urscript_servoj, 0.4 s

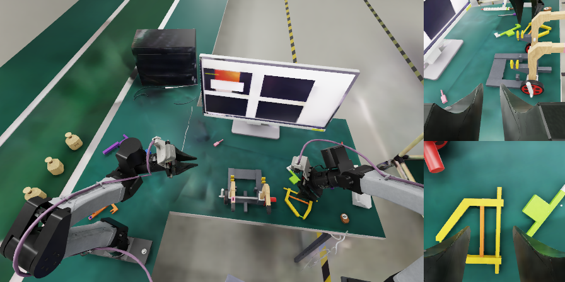R joints 30 101 59 -18 -28 -39, 303 -175 55, 15 62 -77, 97 -23 0, 50. L joints -15 64 22 40 55 14, 260 212 212, 35 -94 -2, -92 -33 -22, 19. Camera -141 80 869, 60 11 -79, 18 -98 0
servoj([0.5276, 1.7589, 1.0234, -0.3079, -0.4820, -0.6768]) # right
rq_move(108) # right
servoj([-0.2550, 1.1148, 0.3880, 0.6928, 0.9595, 0.2515]) # left
rq_move(198) # left

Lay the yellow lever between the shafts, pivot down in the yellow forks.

servoj([0.5386, 1.7859, 0.9960, -0.2425, -0.4731, -0.6651]) # right
rq_move(109) # right
rq_move(200) # left
